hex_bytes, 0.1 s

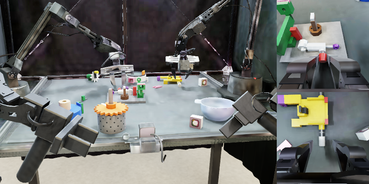R 203 310 1254, 2 94 33, 100 0 -6, 42. L -85 345 1136, 11 67 -73, -99 8 -7, 15. Camera 369, 0 30 95, 100 0 0

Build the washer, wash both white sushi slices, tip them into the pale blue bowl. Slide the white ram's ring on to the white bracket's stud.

8008008008008008004F67F67FD7F5800800800935
